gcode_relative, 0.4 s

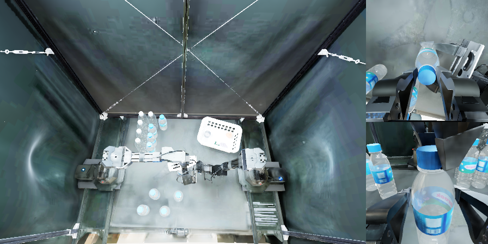R 14 19 124, 3 100 0, 100 -3 1, 62. L 17 1 187, 0 1 -100, 30 -95 -1, 28. Camera -230 13 1252, 45 -1 -90, 1 -100 2

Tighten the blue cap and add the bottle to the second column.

T1 G91 G1 X0.0 Y0.0 Z0.4 A0.0 B0.0 C0.0 S63.0
T2 G91 G1 X0.3 Y-0.2 Z0.2 A0.0 B0.0 C0.0 S15.3
